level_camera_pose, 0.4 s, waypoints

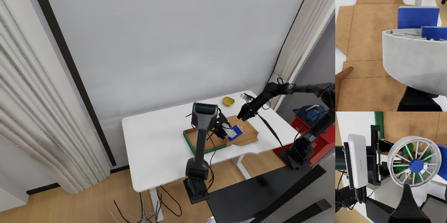R 431 723 707, -60 77 -21, 74 63 23, 46. L 341 827 680, 71 68 20, 30 -3 -95, 34. Camera 961, 0 69 73, 100 1 0
R608681427440577479574563523046 L585707420571568520530497405034

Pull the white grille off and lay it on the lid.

L586705421572567521530498405020
